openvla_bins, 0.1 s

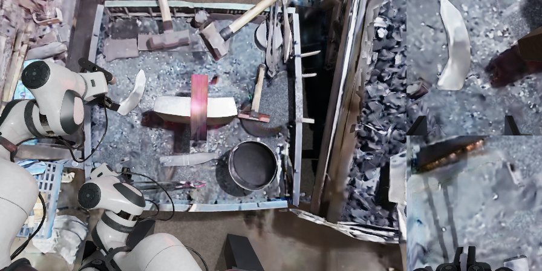R -300 193 984, 1 9 100, 9 -99 9, 8. L -354 -129 888, 8 2 100, 86 50 -8, 78. Camera 1160, 0 -8 -100

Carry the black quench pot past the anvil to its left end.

123 129 141 128 128 128 0 128 128 128 128 128 128 222
